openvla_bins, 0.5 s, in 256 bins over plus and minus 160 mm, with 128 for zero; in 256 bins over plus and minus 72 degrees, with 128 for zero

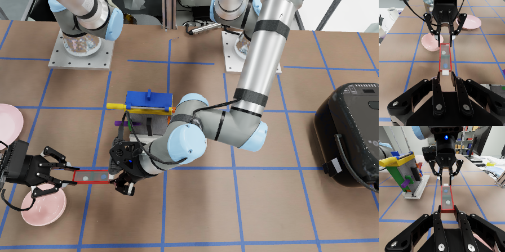R -327 142 690, 78 27 56, 3 88 -47, 37. L -211 143 697, -69 35 64, -2 -88 47, 33. Camera 823, 7 -47 -88

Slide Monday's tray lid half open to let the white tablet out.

128 128 128 128 128 128 0 128 127 128 128 128 128 0
